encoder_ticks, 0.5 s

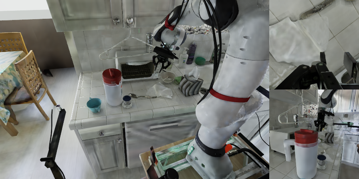R joints 4 7 -11 -125 21 132 23, 553 -20 395, 4 24 -97, 69 69 20, 30. Camera -216 437 925, 73 -26 -63, -34 -94 0
2097,2133,1919,626,2292,3549,2304,30

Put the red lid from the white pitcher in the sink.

2158,2055,1973,625,2183,3478,2386,33
